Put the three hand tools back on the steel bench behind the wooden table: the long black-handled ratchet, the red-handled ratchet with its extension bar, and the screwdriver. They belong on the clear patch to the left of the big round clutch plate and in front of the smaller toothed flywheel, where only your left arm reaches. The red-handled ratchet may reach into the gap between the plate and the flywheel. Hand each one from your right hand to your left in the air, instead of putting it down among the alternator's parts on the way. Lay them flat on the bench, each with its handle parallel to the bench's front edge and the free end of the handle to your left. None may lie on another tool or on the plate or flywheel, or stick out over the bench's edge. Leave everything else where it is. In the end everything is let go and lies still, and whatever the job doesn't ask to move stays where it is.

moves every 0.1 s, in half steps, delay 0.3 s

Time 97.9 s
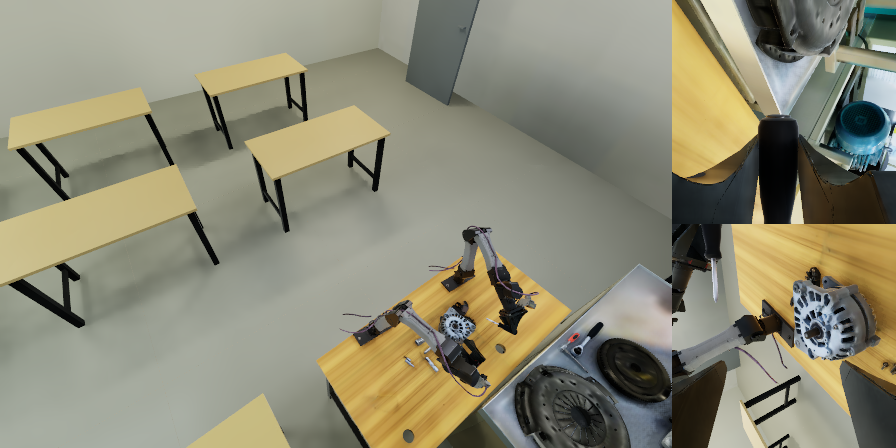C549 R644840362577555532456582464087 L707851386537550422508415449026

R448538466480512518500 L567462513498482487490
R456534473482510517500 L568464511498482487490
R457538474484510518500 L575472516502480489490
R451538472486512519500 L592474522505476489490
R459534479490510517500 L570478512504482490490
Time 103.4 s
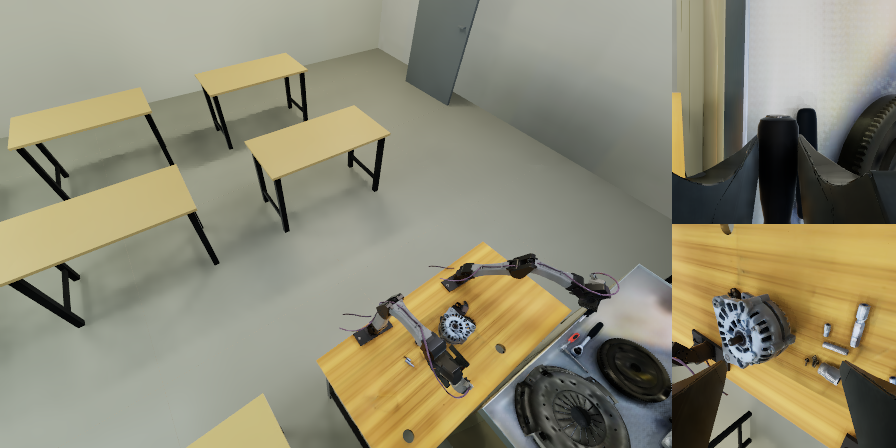C549 R627847352568573505438562451087 L835875426577563506549446432026

L514504508502494497490
L514504508502494497490
L514504508502496497490
L514504508504494498490
L514504508504494498490
L514504508502496497490
L514506508502496497490
L512508507
L511510509
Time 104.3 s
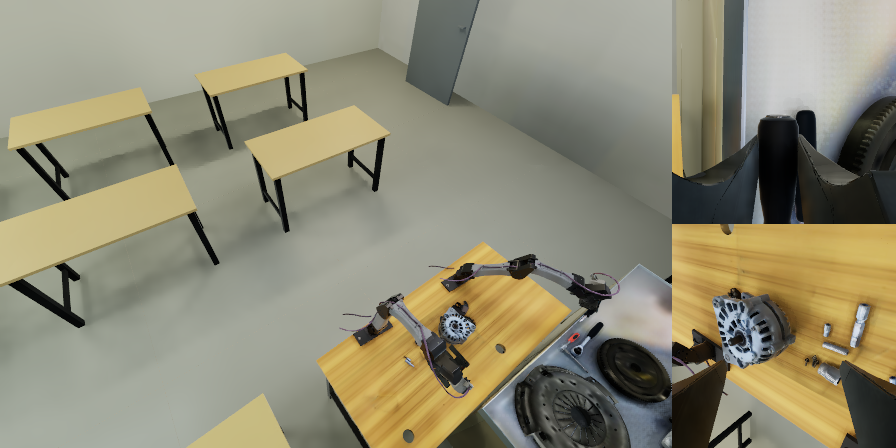C549 R627847352568573505438562451087 L835875426577563506549446432026

L511510509
L522528499
L529540492
L534550486
L527542491
L520532494
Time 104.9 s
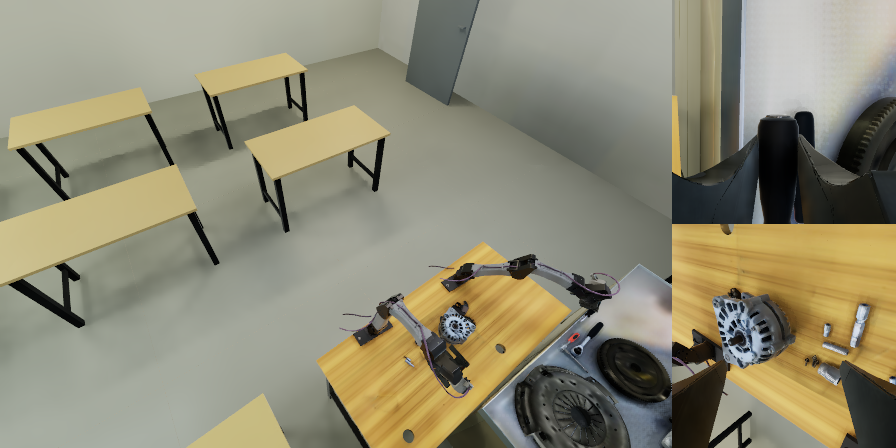C549 R627847352568573505438562451087 L836875425578563506549446432026

L517522496
L519518495501496494490
L518522497502496497490
L515532498
L514532497
